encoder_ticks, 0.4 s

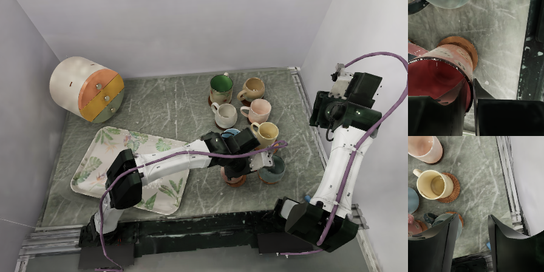R joints -30 67 80 -60 -11 -12, 256 -422 284, 68 -16 -72, -24 -97 -1, 39. L joints -70 123 107 -48 9 18, 154 -167 116, 0 -49 -87, -100 0 0, 6. Camera -140 -40 909, 50 -2 -87, -7 -100 -2
1708,2812,2955,1361,1919,1909,39,1248,3445,3270,1506,2155,2255,6

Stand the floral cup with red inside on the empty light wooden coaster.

1708,2812,2955,1361,1919,1909,39,1247,3434,3271,1509,2163,2256,0
